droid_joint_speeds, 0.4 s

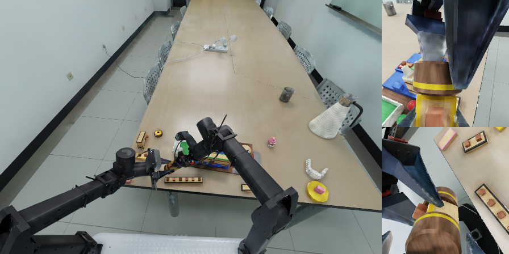R joints 27 98 96 -65 -42 -5, 282 -28 224, -8 72 -69, 63 -50 -60, 63. L joints -31 77 45 14 39 23, 279 10 201, 30 -92 -26, -95 -26 -16, 31. Camera -64 -69 820, 67 0 -74, 2 -100 2

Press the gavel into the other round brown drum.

[-0.20, 0.00, 0.28, -0.43, -0.06, -0.22, 0.44, 0.00, 0.00, 0.00, -0.01, 0.00, 0.00, 1.00]
